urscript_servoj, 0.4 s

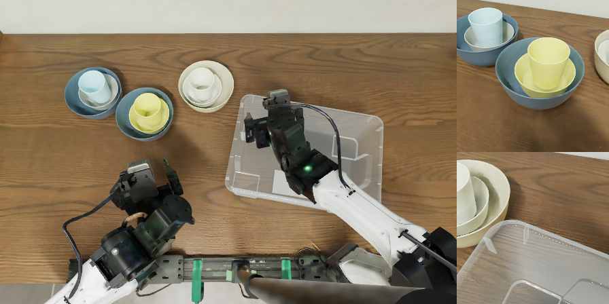R joints 35 80 48 -1 18 10, 372 -64 192, 83 19 -52, 23 -97 2, 92. L joints -50 33 31 -42 -57 -40, 215 222 218, 89 28 -37, 30 -95 0, 93. Camera 25 40 904, 32 -1 -95, 0 -100 1
servoj([0.6040, 1.3961, 0.8446, -0.0200, 0.3227, 0.1663]) # right
rq_move(2) # right
servoj([-0.8683, 0.5711, 0.5475, -0.7408, -1.0031, -0.7019]) # left
rq_move(1) # left

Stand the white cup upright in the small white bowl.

servoj([0.5225, 0.8374, 0.4817, -0.1146, 0.5174, 0.2243]) # right
rq_move(0) # right
